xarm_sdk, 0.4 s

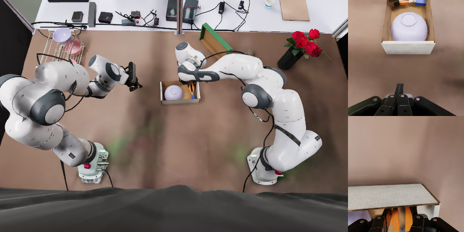R 486 -81 48, -14 -22 -96, 15 -97 20, 35. L 424 253 130, 5 -53 -85, -100 -8 0, 0. Camera -147 4 1219, 32 2 -95, 3 -100 -1
right.set_servo_cartesian([486.4, -81.4, 48.5, 168.4, 10.0, 6.7])
right.set_gripper_position(340)
left.set_servo_cartesian([423.6, 253.1, 129.9, -179.9, -32.0, -85.3])
left.set_gripper_position(1)

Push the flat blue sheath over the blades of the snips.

right.set_servo_cartesian([485.6, -86.6, 34.7, 167.3, 9.1, 6.5])
right.set_gripper_position(0)
left.set_servo_cartesian([423.6, 253.0, 129.9, -179.9, -32.0, -85.3])
left.set_gripper_position(0)
